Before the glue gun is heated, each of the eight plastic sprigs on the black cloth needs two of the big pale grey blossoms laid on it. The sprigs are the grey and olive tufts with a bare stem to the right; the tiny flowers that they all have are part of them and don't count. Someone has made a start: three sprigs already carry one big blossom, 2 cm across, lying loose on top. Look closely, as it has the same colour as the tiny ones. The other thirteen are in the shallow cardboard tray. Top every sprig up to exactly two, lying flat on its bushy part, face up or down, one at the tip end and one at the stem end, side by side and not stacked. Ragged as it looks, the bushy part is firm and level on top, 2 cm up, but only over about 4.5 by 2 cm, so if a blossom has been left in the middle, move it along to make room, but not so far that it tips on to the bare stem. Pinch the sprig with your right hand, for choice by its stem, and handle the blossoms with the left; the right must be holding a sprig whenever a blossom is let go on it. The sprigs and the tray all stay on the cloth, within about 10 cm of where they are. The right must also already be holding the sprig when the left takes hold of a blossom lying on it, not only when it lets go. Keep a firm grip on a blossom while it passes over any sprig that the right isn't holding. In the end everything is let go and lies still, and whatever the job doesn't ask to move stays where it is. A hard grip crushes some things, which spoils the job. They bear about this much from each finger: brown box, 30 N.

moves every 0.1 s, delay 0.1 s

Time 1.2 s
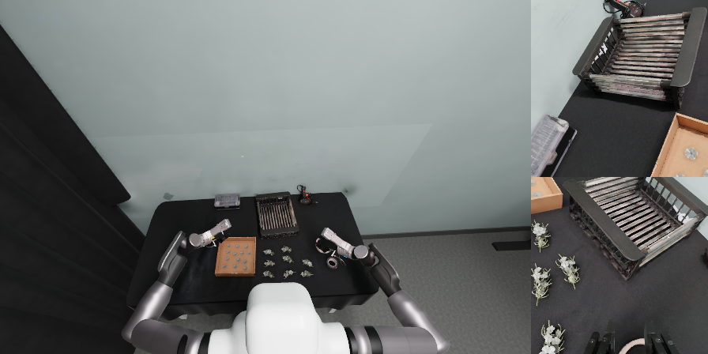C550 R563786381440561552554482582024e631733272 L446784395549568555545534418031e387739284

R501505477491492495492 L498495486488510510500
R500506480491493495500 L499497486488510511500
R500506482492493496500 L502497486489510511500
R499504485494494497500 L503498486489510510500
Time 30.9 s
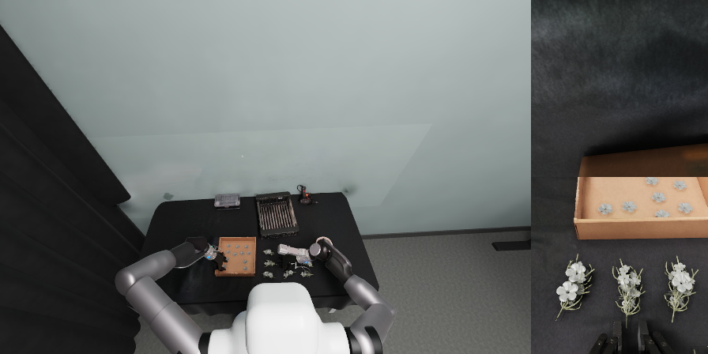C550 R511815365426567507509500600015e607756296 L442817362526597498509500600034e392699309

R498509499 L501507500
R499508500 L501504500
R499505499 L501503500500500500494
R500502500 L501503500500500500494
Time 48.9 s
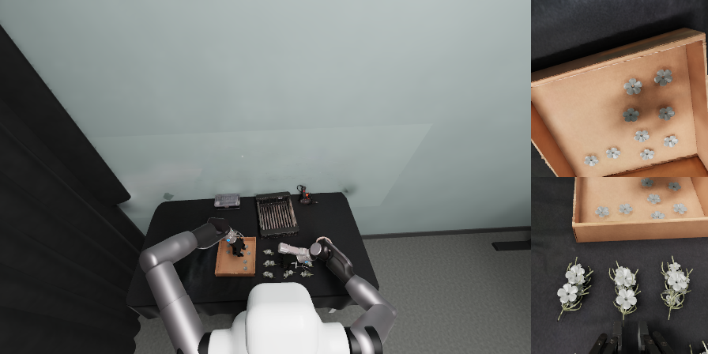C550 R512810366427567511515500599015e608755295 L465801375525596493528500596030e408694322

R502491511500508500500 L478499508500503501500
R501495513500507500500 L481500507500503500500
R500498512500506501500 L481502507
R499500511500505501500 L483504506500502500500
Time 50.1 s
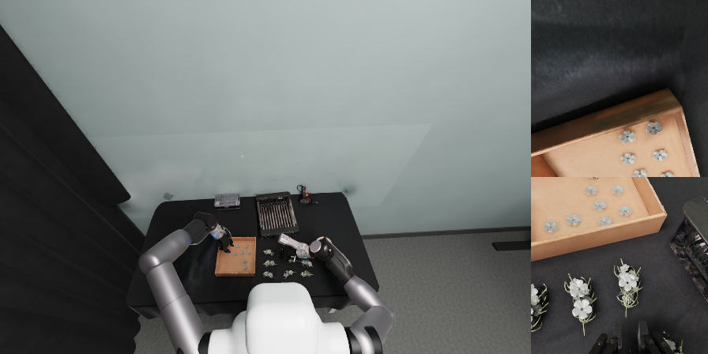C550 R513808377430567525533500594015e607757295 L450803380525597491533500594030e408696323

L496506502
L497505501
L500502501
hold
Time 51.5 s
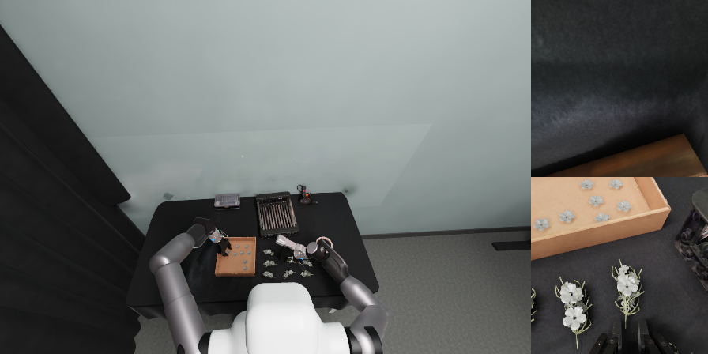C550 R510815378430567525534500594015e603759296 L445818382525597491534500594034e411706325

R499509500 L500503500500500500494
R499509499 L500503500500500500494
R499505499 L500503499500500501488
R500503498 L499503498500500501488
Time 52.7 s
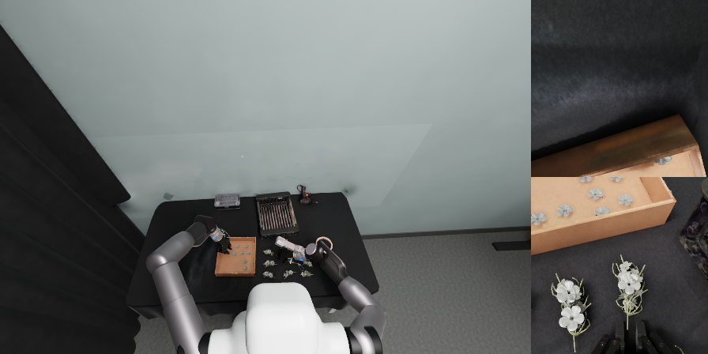C550 R510818378430567525534500594008e602760296 L448811381524597490535501594019e410701325

R500500500500500500495 L509486503
L509488503
L508490503
L508490503
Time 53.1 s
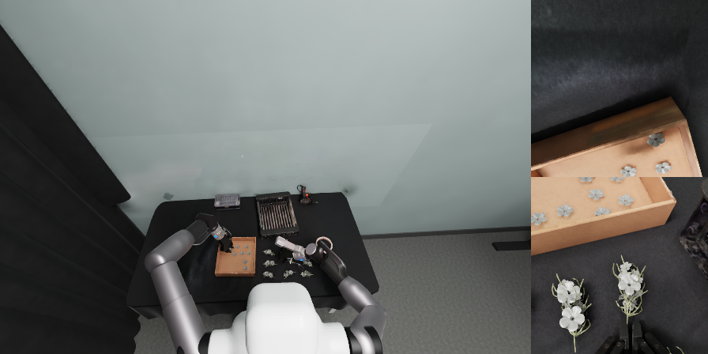C550 R510818378430567525534500594003e602760296 L450808380524597490535501594019e410699324

R500500500500500500504 L508491503
L508491503
L507492503
L505494503
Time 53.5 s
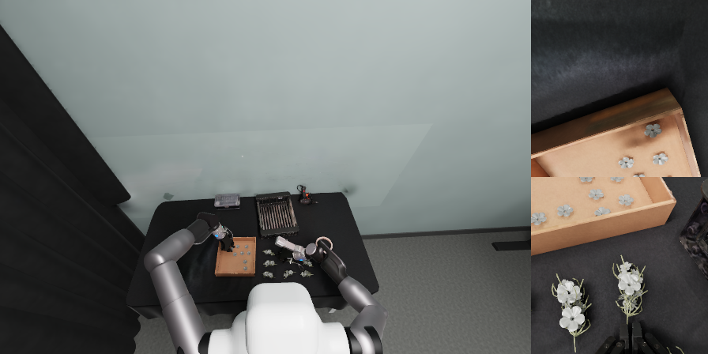C550 R510818378430567525534500594003e602760296 L452806380524597490535501594019e410698324

L504496503
L503496503
L503496503
L503496503
L502498502
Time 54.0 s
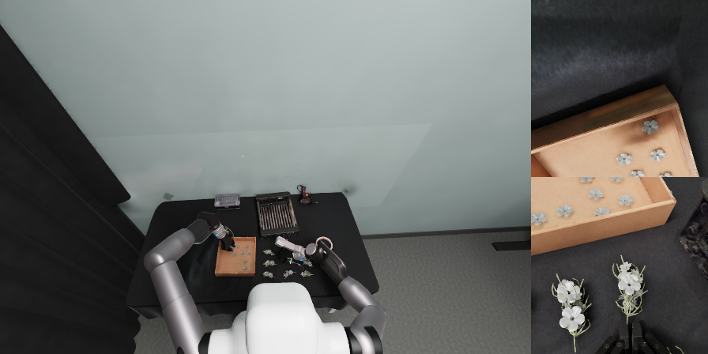C550 R510818378430567525534500594003e602760296 L453805381524597490535501594019e410697324

L502499502
hold
hold
hold
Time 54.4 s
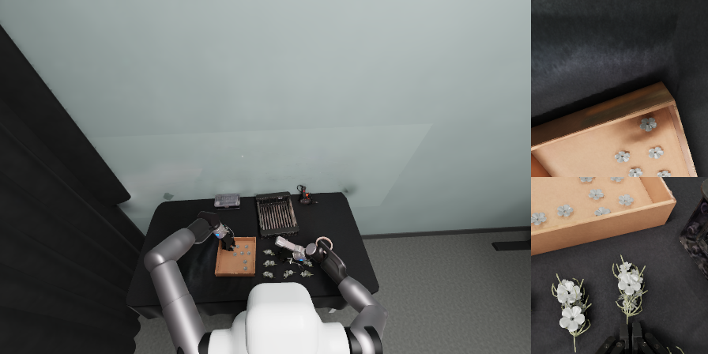C550 R510818378430567525534500594003e602760296 L453804381524597491535500594019e411697325

hold
L512500500
L525501500
L537501498
L538501498
L538501498
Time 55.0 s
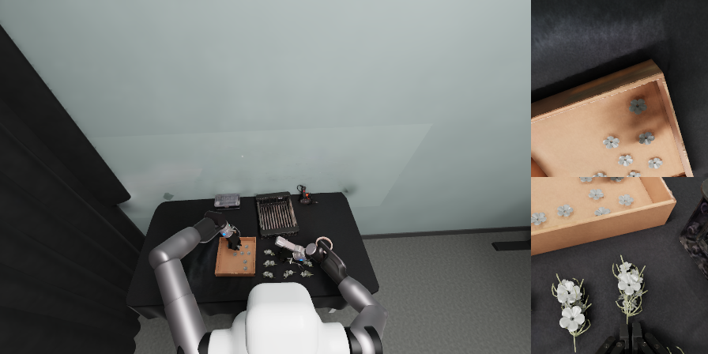C550 R510818378430567525534500594003e602760296 L465804382524597491534500594019e416697327

L538502498
L538502498
L538502498
L538502499
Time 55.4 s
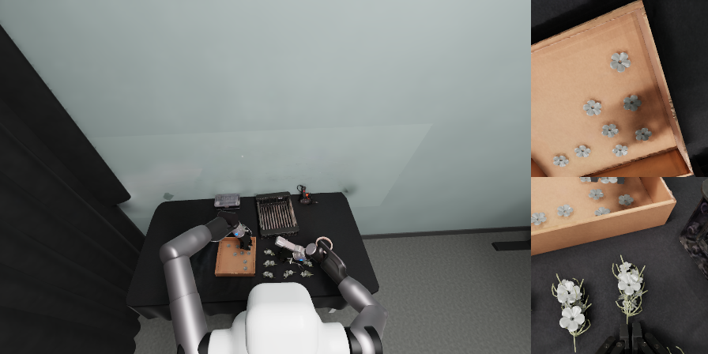C550 R510818378430567525534500594003e602760296 L480805382524597491534500594019e423698331

L538503499
L538504499
L530514497
L522523496
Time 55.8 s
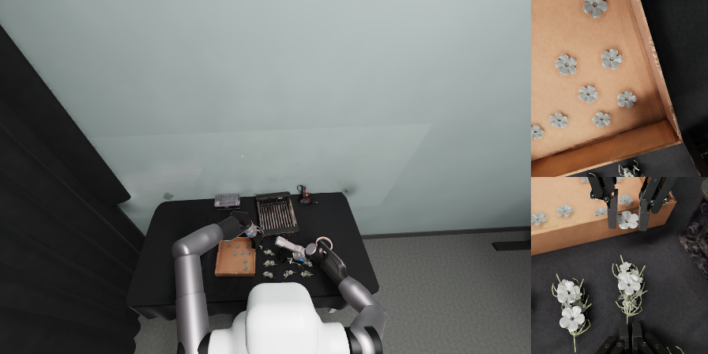C550 R510818378430567525534500594003e602760296 L494807383525597491534500594019e431701333

L511523496
L505517496
L501509498
L500505498
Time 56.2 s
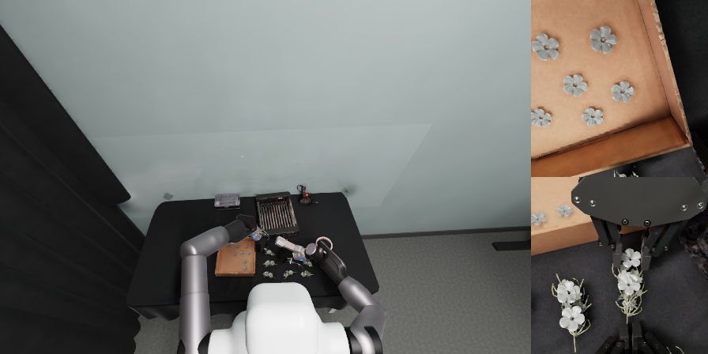C550 R510818378430567525534500594003e602760296 L497813381525596491534500594019e435705334

L499502500
L499502499
L499502499
L499502499
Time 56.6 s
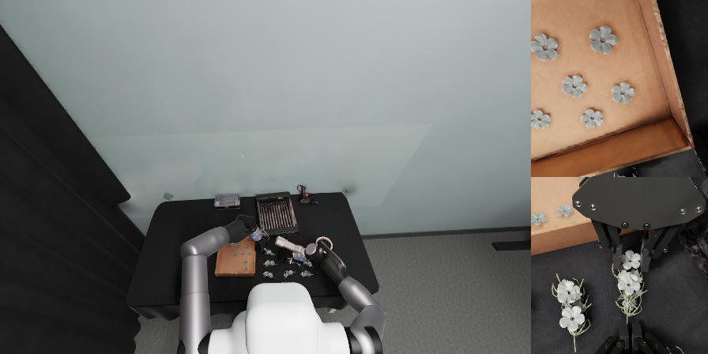C550 R510818378430567525534500594003e602760296 L497813382525597491534500594019e435705334

hold
hold
L503500498
L507500497
L509500496
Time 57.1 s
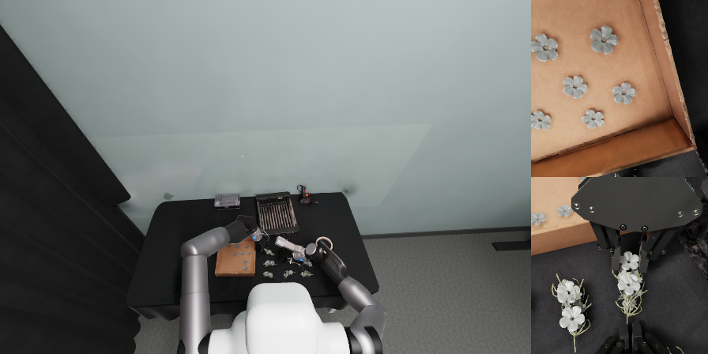C550 R510818378430567525534500594003e602760296 L498814381524597491535500594019e436706334

L509500497
L507499497
L507499498
L504499499
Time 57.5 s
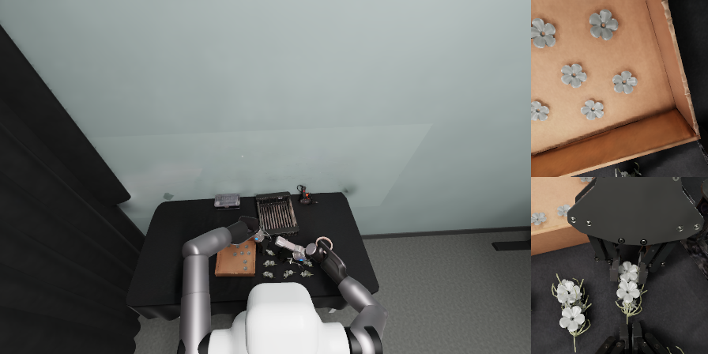C550 R510818378430567525534500594003e602760296 L500814380524597491535500594019e437706334

L503499500
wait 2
L499499501
L497499502
L497499502500500500514
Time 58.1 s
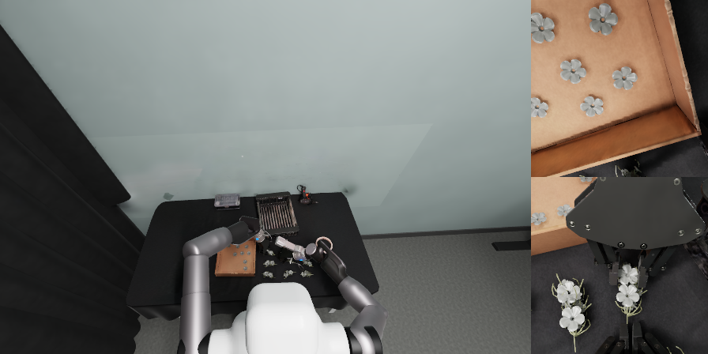C550 R510818378430567525534500594003e602760296 L501814380524597491535500594019e437706335

L498499501500500500511
L498500501500500500508
hold
L498499501
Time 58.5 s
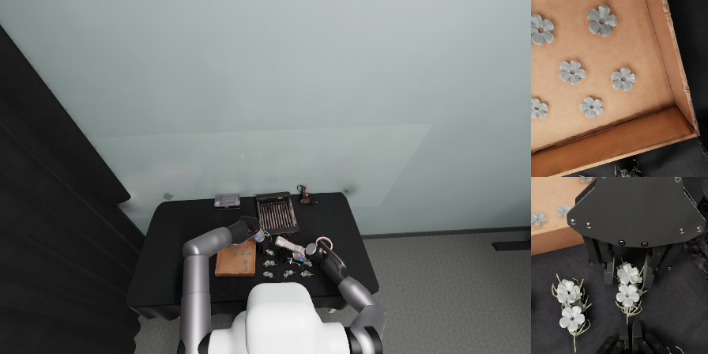C550 R510818378430567525534500594003e602760296 L500814380524597491535500594029e436705334

L498498500
L492487501
L486477502
L474473503
L467475501
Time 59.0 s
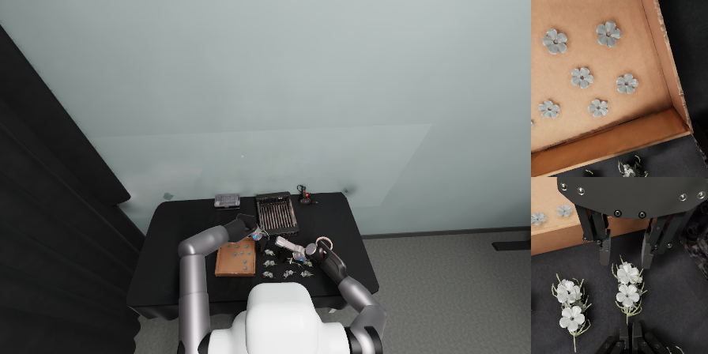C550 R510818378430567525534500594003e602760296 L495807380524597490535500594029e432701333

L477485500
L492494500
hold
hold
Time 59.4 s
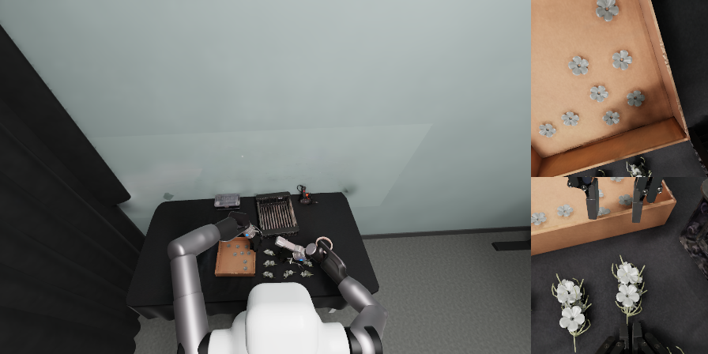C550 R510818378430567525534500594003e602760296 L489803380524597491535500594029e426697331

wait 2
R500500500500500500514 L494499503501492500500
R500499500500500500513 L489499505501484500500
R501498500500500500510 L486498505500481500500
R501497500 L487498505499481499500
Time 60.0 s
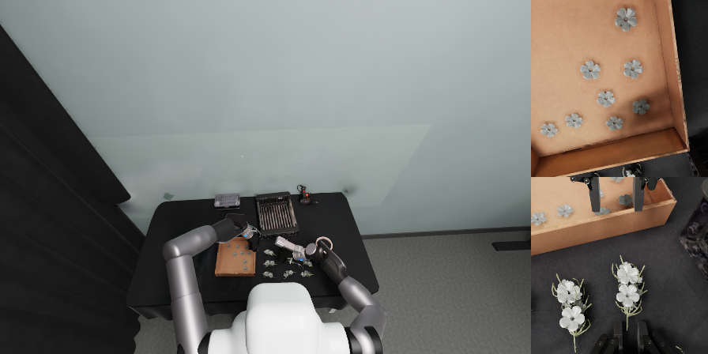C550 R510818378430567525534500594015e602760296 L485803382525597496517500599029e422696330

R504486499 L487498505500481499500
R506475498 L486499505500481500500
R515474502501498500500 L487498504500482500500
R523479504501495500500 L487498505500482500500
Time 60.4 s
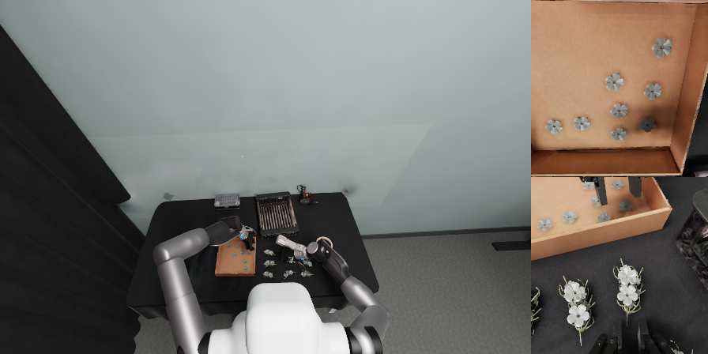C550 R512811377430567524532500595015e605758296 L479803384525597503490500599029e415696327

R529489507500495500500 L487498504500481499500e481508491
R530496509500496500500 L487498504500481499500e481510490
R528500508500497500500 L488500503499481499500
R525499507500497500500 L488500504499481499500
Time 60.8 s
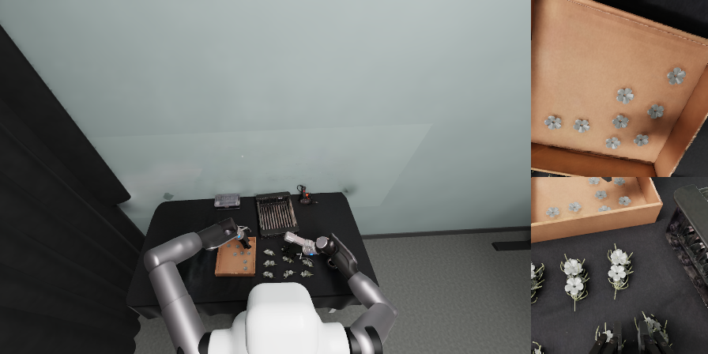C550 R523808379428567519525500597015e609753297 L474802387524597510463499593029e408698323

R521499506500497500500 L487500503499481500500
R520499506500497500500 L487500503499481500500
R518500505500497500500 L488500503500482499500
R516500505 L487500503500482499500
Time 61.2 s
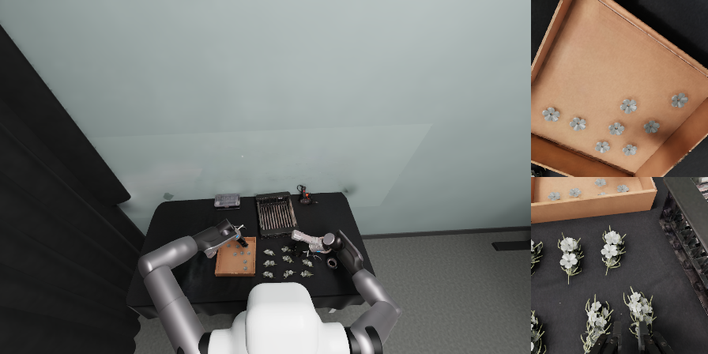C550 R531808381427567515520500598015e611751299 L467801389520597517436499577029e403703319

R514500504500498499500 L487500503499481500500
R513499504 L488500503499481500500
R512499504500498500500 L488500503500482499500e495500496
R511500503 L487501503500482499500e497497497
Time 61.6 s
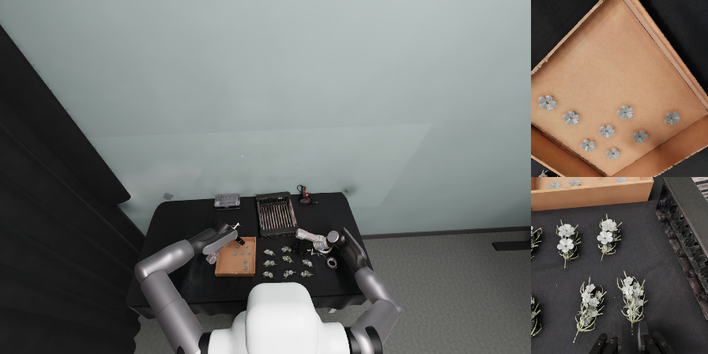C550 R535808382427567513518500598015e612749300 L463801390516596521419501559029e400705317

R509500503500499500500 L484499505500482501500
R508500502 L485499505500482500500
R505499502 L487500505500482500500
R503499501e504493504 L486501504499481500500
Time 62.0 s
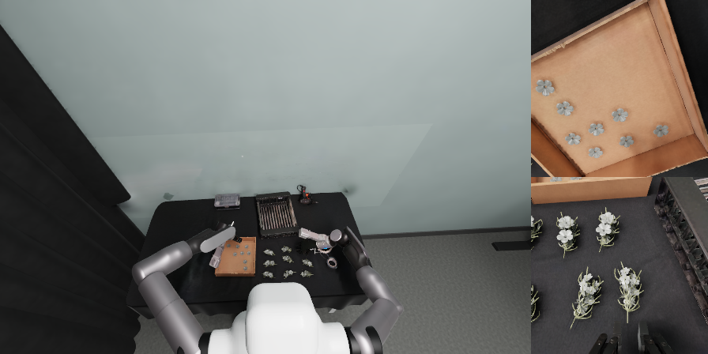C550 R538809383427567512517500599015e612748300 L456801393509596525406500535029e399705316

Re504493504 L487500504500481500500
L487501505500481500500
L487503504500482500500
L487504505500483500500
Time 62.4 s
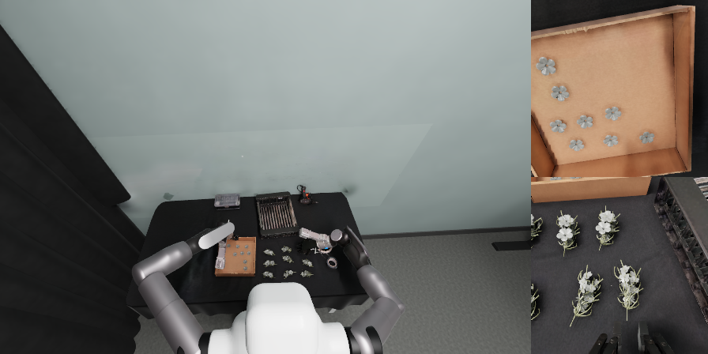C550 R538808383427567512517500599015e613747301 L450801395502596526400500508029e399706316

L490505504499491500500
L492505504
L495504502
L496505501
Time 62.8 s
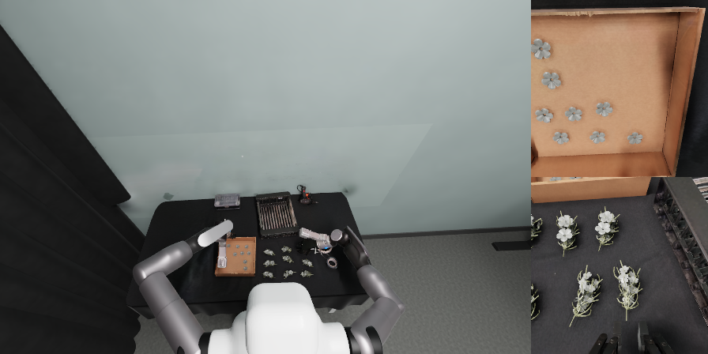C550 R538808383427567512517500599015e613747301 L446802396500597526400500500029e399706316

L495506500
Re502494503 L494506500
Re503494503 L495506500
L495507501
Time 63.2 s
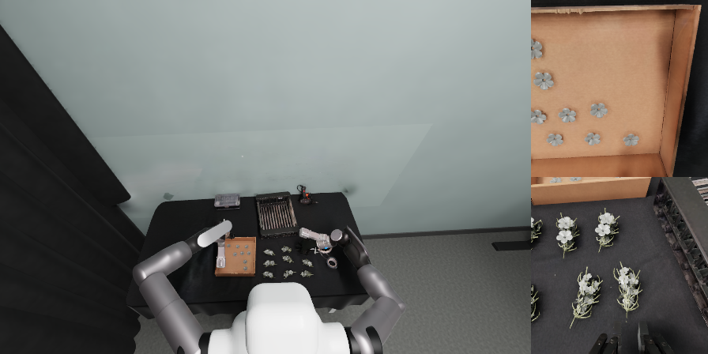C550 R539808383427567512517500599015e613746301 L445804397500597526400500500029e399707316

L496505500
L498503499
L499502499
L499502499
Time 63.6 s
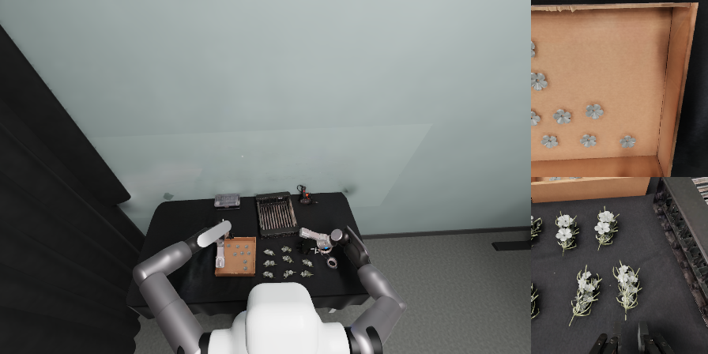C550 R538808383427567512517501599015e614746301 L444804397500597526400500500029e399707316

L499502499
hold
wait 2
R497506501500499500500 L501511495500500500505
R495511501 L501522491500500500505
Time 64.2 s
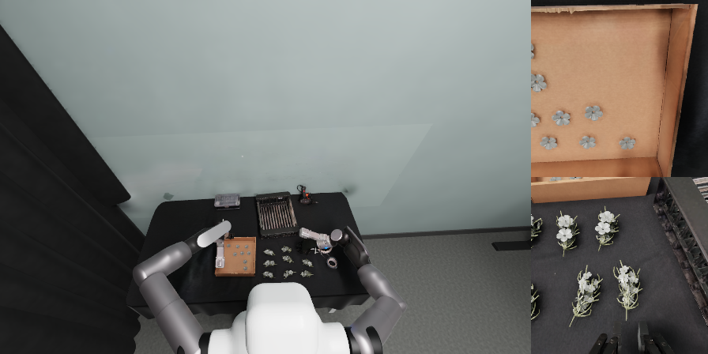C550 R538809383427567512517500599015e613746302 L444806397500596526400500500031e399709316

R493513500 L502530488
R494512501 L502531489
R495512500 L502524493
R496511500 L502517497
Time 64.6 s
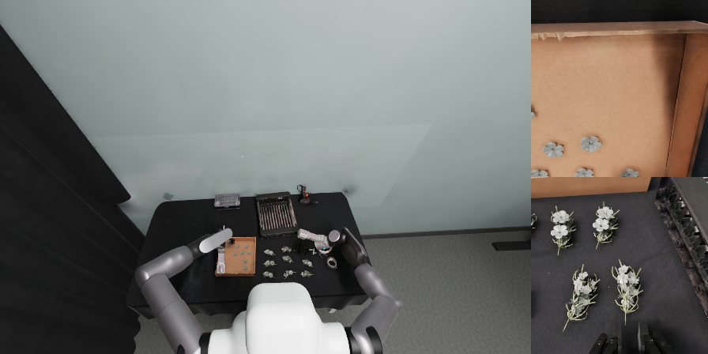C550 R536813384427567512516500599015e611747303 L444817393500597525400500500034e399712316

R496510499 L502508501
R497510499 L502504500
R498509499 L502503500500500500494
R498509499 L501503499500500499494
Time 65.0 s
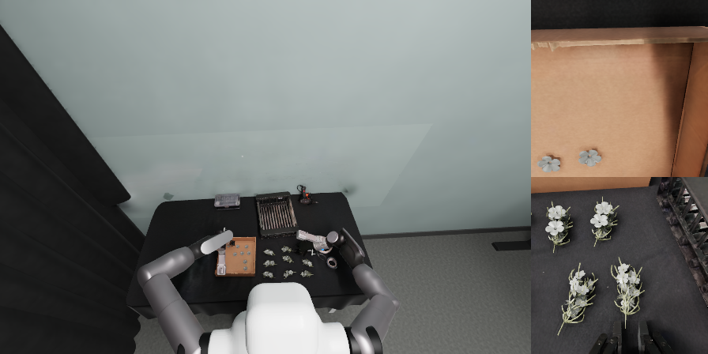C550 R536816384426567512516500599015e609748304 L444819393500597526400500500033e400713316

R498506498 L502503499500500499488
R499503498 L503502498500500499488
R499502499 L504502498500500500488
L503502498500500500488
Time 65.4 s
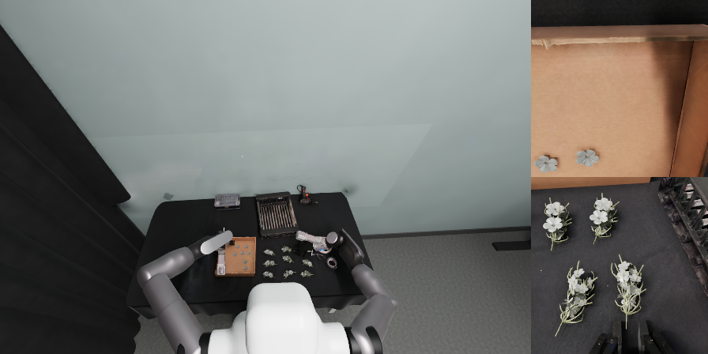C550 R535818384427567512516500599015e609749304 L443819393500596526400500500018e399713316

L504493498500501500490
L504484498500501500494
R500500499500500500494 L507476500500500500494
R500500499500500500494 L510475502501499499494
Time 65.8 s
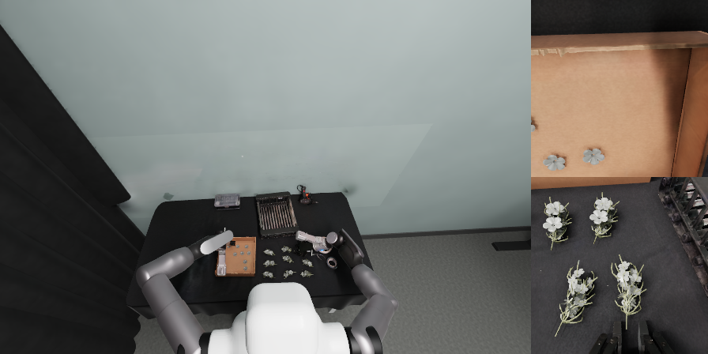C550 R535818384427567512516500599014e608749304 L445815392500597525400500500018e399712316

R500500500500500500492 L512479502501500499504
R501500500500500500493 L508483502
R501500500500500500495 L508486502
L508489501
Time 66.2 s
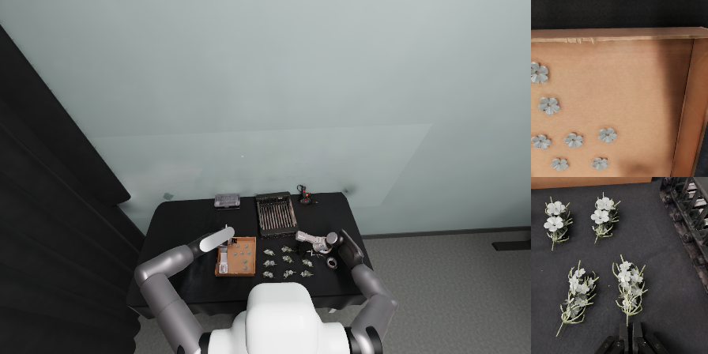C550 R535818384427567512516500599003e609749304 L448809392500597526400500500018e399709316

L508491501
L508492501
R500500500500500500504 L508491501
L507491501
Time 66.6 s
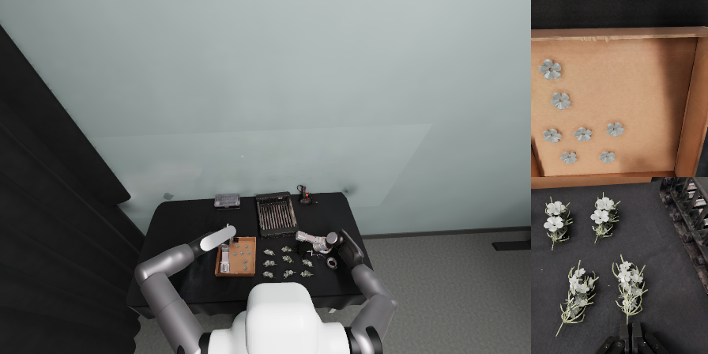C550 R535818384427567512516500599003e609749304 L451806392500597525400500500018e399709316

L506492502
L504495502
R500499500 L503497502
L502497502
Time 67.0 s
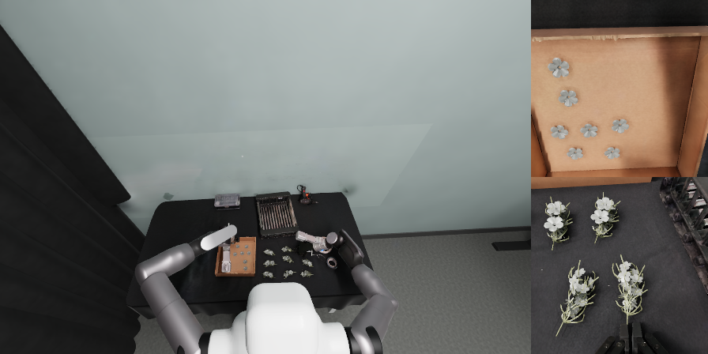C550 R535818384427567512516500599003e609749304 L452805392500597526400500500018e399708317

L502497502
L501498502
L501498502
L501498501
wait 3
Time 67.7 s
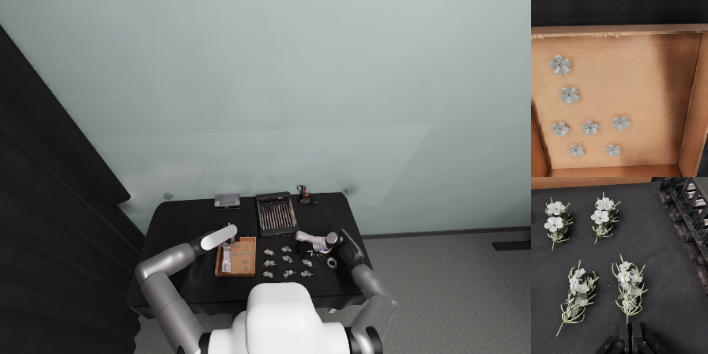C550 R535818384427567512516500599003e609749304 L452804392500597526400500500018e400708317

hold
L512501499500507500500
L523501497500514500500
L529502496500518500500
L529503496500518501500
L530503495500518501500
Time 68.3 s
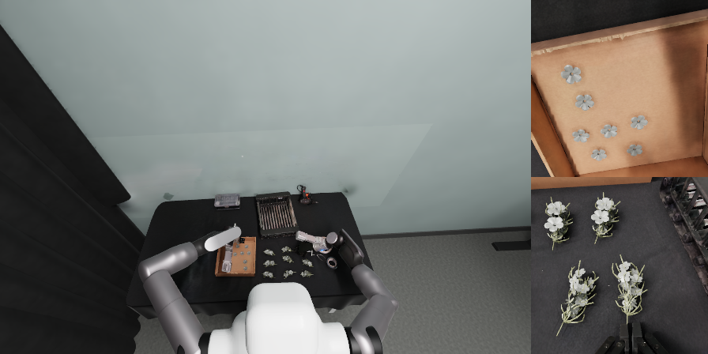C550 R535818384427567512516500599003e609749304 L463805391506596526403500523018e403708319

L530503496500518500500
L529503496499518500500
L529503496499518501500
L530504496500518501500
